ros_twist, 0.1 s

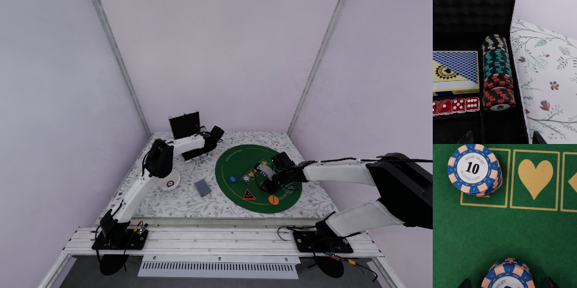R 246 -240 22, 30 34 -89, 74 -67 0, 59. L 535 93 74, 77 27 -58, 40 -91 10, 47. Camera -162 2 651, 77 2 -64, 1 -100 -1

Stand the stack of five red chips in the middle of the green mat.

right_twist: {linear: {x: 0.000, y: -0.051, z: 0.176}, angular: {x: 0.00, y: 0.00, z: 0.00}}
right_gripper: {position: 0.060}
left_twist: {linear: {x: 0.078, y: 0.033, z: -0.029}, angular: {x: 0.00, y: 0.00, z: 0.00}}
left_gripper: {position: 0.047}
